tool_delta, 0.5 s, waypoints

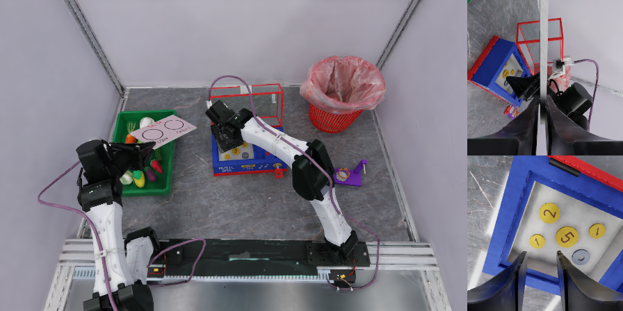R -45 845 514, -21 89 40, 89 1 45, 31. L -267 680 425, 23 42 88, 12 -91 40, 6. Camera 949, -2 87 49, 100 3 0

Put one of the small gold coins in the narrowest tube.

R489495516500499499499 L500499501500500500494
